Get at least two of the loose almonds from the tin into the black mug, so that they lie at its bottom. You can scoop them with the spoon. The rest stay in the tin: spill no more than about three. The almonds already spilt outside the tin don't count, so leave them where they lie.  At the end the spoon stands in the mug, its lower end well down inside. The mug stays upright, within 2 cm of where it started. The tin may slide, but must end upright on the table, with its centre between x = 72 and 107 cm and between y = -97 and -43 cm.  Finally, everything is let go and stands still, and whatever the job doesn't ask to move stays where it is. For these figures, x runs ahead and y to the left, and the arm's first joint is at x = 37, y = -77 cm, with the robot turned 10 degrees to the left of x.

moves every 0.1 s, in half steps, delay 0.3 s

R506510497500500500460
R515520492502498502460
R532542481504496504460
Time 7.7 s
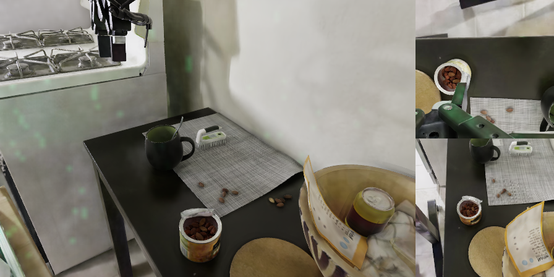C533 R462539366502598479448519583088e382457291

R549560473508494505460
R549556475506494505460
R554562469506492505470
R556564470506492505480
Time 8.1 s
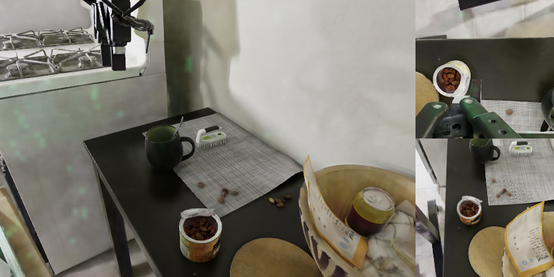C533 R464543365500598480447517583055e384456291

R560570468508490503490
R564576465508490505500
R564578465508490505500
R564578465508490505500
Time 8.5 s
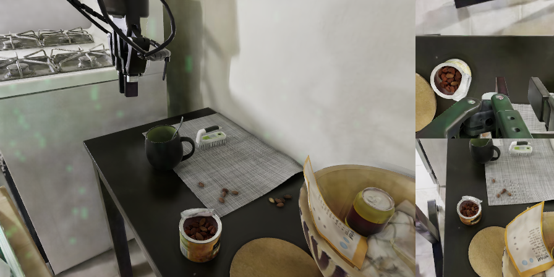C533 R471552361497598483444513582025e387455294

R564578465508490505500
R564578465508490505500
R564576465508490505500
R566578465508490505500
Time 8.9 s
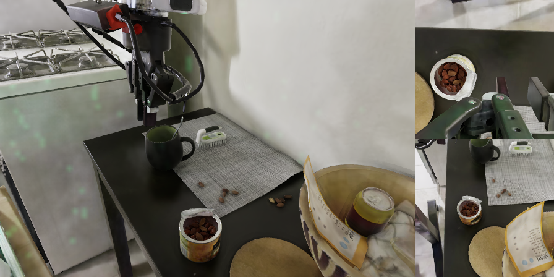C533 R479563356494599486441507580025e394453297

R566578463506490505500
R566578463506490505500
R566578465506490505500
R568578465507490507500
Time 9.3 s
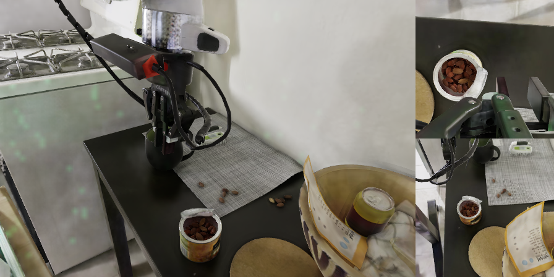C533 R487574351491599490437502578025e403451302

R572574467507490507500
R569576473509492507500
R563574478509492507500
R556568482508494505500
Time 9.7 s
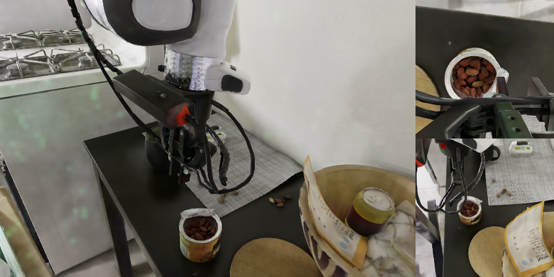C533 R494585345488599492434498575025e414451308

R545552489506496503500
R537544492506496503500
R528536497506496503500
R524532497506496501500
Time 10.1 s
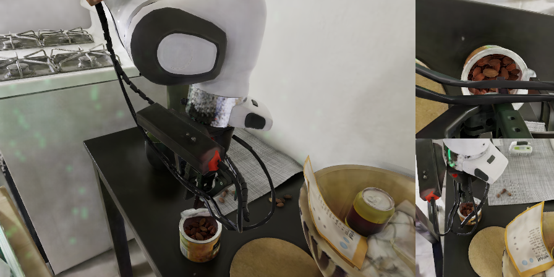C533 R500596341485599494431494573025e424453314

R524528497506498501500
R523524496506498499500
R520518498506498499500
R518516498
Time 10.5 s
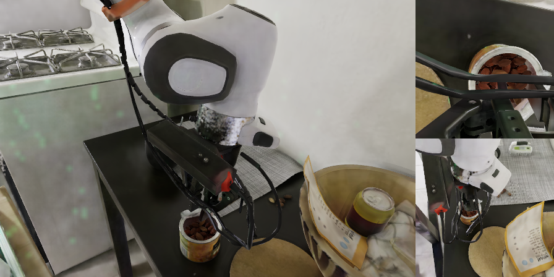C533 R502601341483598495430492571025e430455317

R514516499
R514516499506500499500
R512512501
R514508499
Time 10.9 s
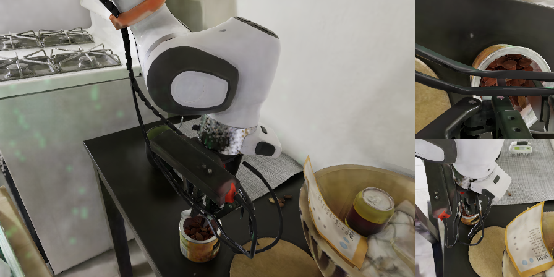C533 R502604340482598495430491570025e433456319

R514504499
R514500501
R514500501
R514498501
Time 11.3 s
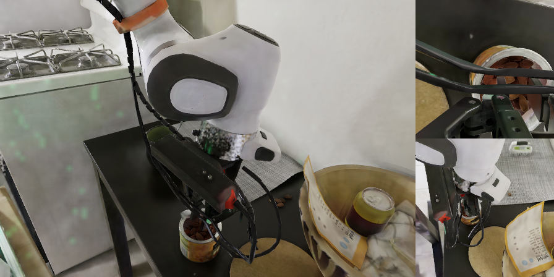C533 R502605340482598496430490570025e434456320

R514498501
R514498501
R514498501
R514498501
R512500501
R508500501
R504502500
hold
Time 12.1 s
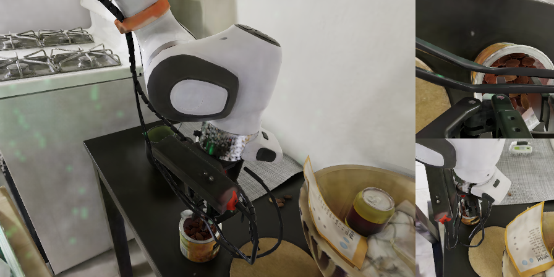C533 R503605340483598498430489570025e434456320

hold
R500506500
R498512500
R494522499
R490532499500502500500
R490528499
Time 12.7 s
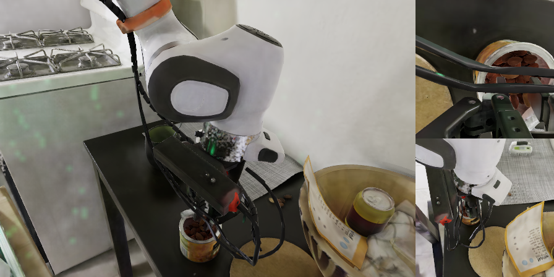C533 R504606340483599498430489570025e435457320

R488530499
R486528501
R486524503
R485522504
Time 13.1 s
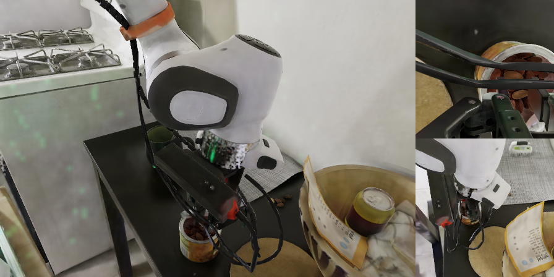C533 R504609339483598498430489571025e437458321

R485520504
R485520504
R488516503
R488514503
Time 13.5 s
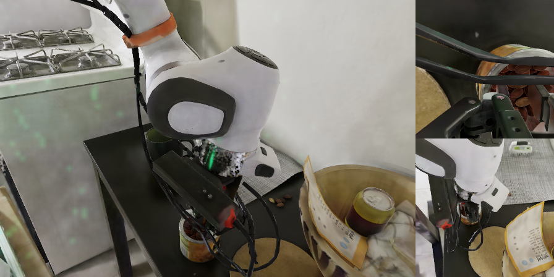C533 R503613339483598498430489571025e439459323

R488514503
R488510503
R488506503
R490504503
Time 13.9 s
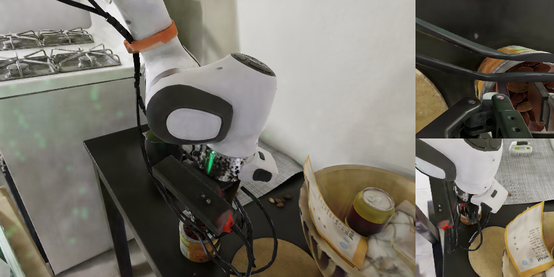C533 R503615339483598498430489571025e441460324

R490502503
R490500503
R490500503
R490500503
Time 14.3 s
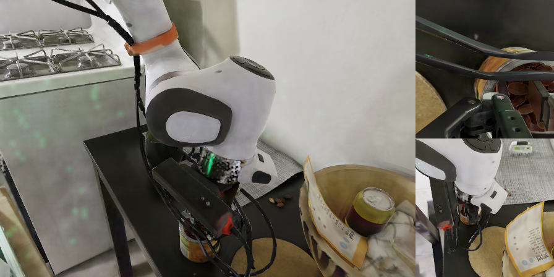C533 R503615339483598498430489571025e441460324

R490500503
R490500503
R490500503
R492498501
R494498501
R498496500
R500494500
R500494500
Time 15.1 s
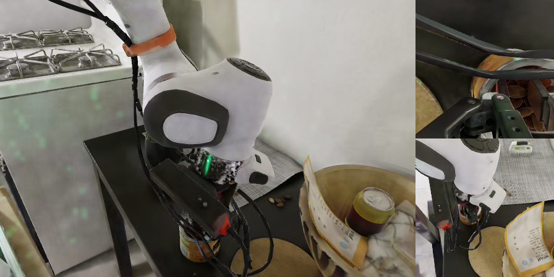C533 R501616340483598498430489571025e441460324

R500494502
R500494502
R500494502
R500494500
R500494500
R500494500
R498498500
R498500502
R498504502
R498506500
R498506500
R498506500
R496506502
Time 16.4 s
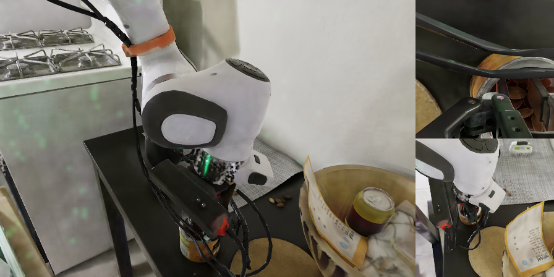C533 R501616340483599498430489571025e441460324

R496508502
R496508502
R496508502
R496508502
R496508502
R496508502
R496508502
R496508502
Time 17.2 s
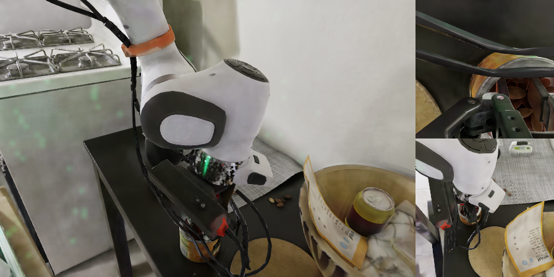C533 R501617340483599498430489571025e441460324

R496508502
R496508502
R496508502
R496508502
R496508502
R496508502
R494502501
R492498501
R492498501
R492498501
R492500501
R492502501
R492506501
R492508501
R492508501
R492508501
R492508501
R492508501
R492508501
R492508501
R492508501
R492508501
R492508501
R492508501
R492508501
R492508501
R492508501
R492508501498500502476
R492508501498500502476
R492508501498500502478
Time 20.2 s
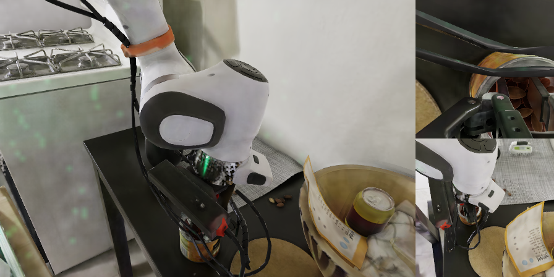C533 R501617340484599499430489571025e441460324

R492508501498500502482
R492508501498500502482
R492508501498500502482
R492508501
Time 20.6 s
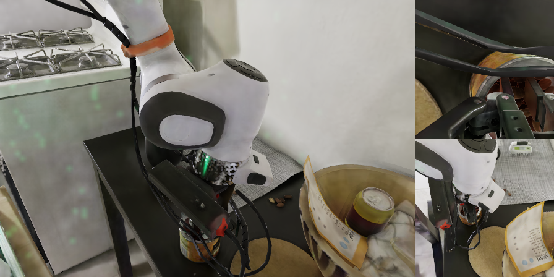C533 R501617340484599499430489571018e441460324

R492508501
R492508501
R492508501
R492508501
R492508501
R492508501
R492508501
R492508501
R492508501
R492508501
R492508501
R492508501
R492508501
R492508501
R492508501
R492508501
R492506501
R492506501
R494502501
R494498501
R494494501
R496490502
R498480502
R498470502
R502450502
R504432502
R501412514498508502490
R497402524496516500490
R483394548494528497490
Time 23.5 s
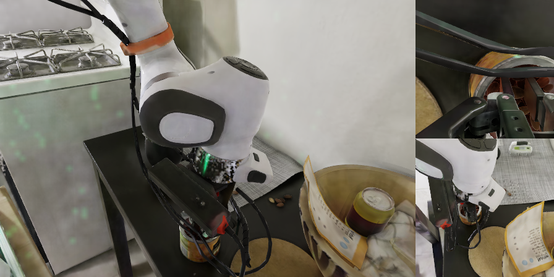C533 R501614341484599499430489570018e439459323

R471392567494538495490
R460402576494542495490
R454414576492540495490
R455428562492538497500
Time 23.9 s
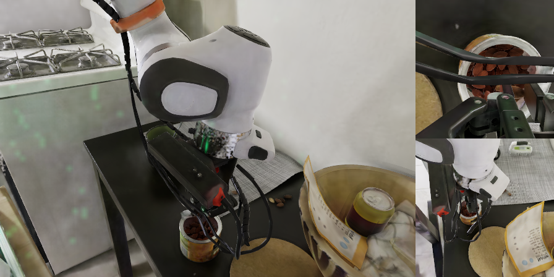C533 R501603348485599501438490578010e431455319

R455442560492538497500
R500500500500500500500
R500500500500500500500
R507506487
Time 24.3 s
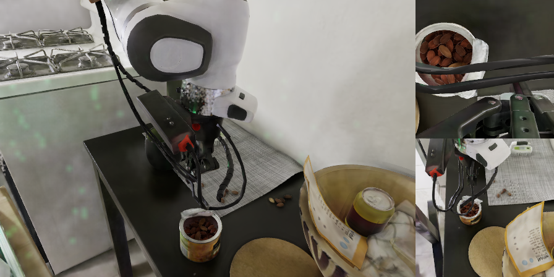C533 R495594361488599503454492588000e423453317

R509500493
R510498497
R510498497
R510498497
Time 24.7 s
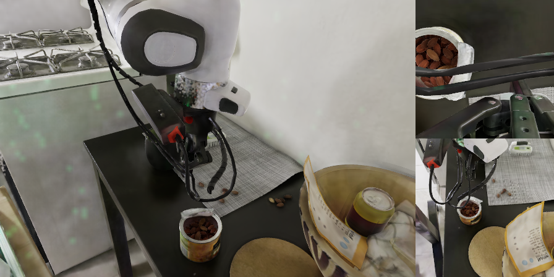C533 R494594361488599503453492588000e422453316

R513498493500506500525
R513498491502510502525
R516500484501522506522
R518502478503530508513
R521502470503540512500
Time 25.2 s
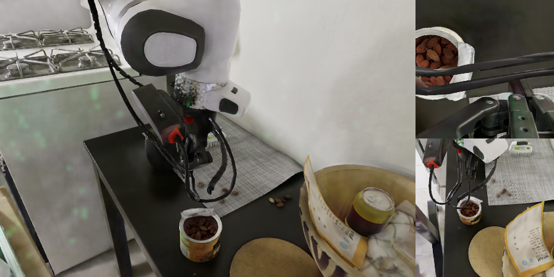C533 R494594361488599503454492589013e422453316

R524504464503548514500
R524502462502552516500
R524500464502552518500
R524500466504552521500
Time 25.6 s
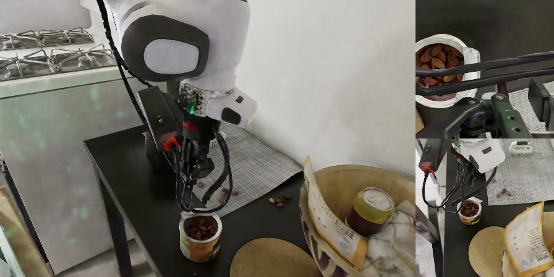C533 R496595358486599509470487594026e423453315

R523498468504552521500
R523498468504552523500
R523498468504552523500
R523498468504552523500
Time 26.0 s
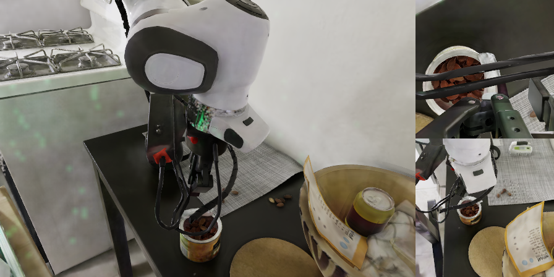C533 R499596352483597516496483598026e426453315

R523500468504552523500
R523500470504552523500
R523498470506552523500
R523498470506552523500
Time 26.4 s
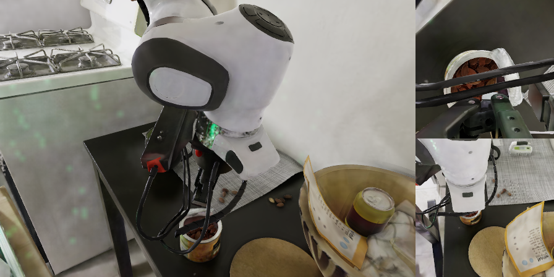C533 R501597347481595524522481596026e428454315

R523498470506552523500
R523498470506552523500
R523498470506552523500
R520500478508552523500
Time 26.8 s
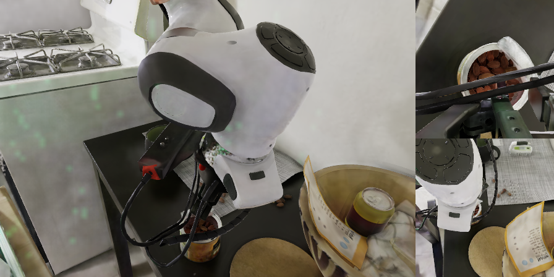C533 R504598342481593532548481586026e431455314

R518502484508552521500
R513508495508550521500
R510512505506546521500
R505512511506536519500
